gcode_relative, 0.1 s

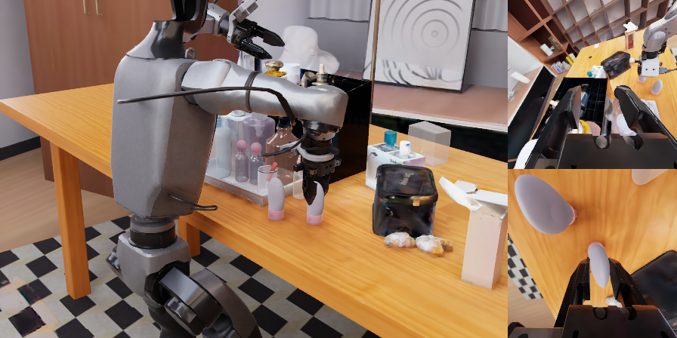R 215 -173 55, 7 8 -99, 100 -3 7, 26. L 305 64 309, 42 -84 -35, -88 -28 -39, 50. Camera -593 -972 530, 59 73 -35, 78 -63 1

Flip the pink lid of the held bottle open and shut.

T1 G91 G1 X0.0 Y0.4 Z0.0 A0.0 B0.0 C0.0 S11.9
T2 G91 G1 X0.0 Y0.0 Z0.0 A0.0 B0.0 C0.0 S49.6
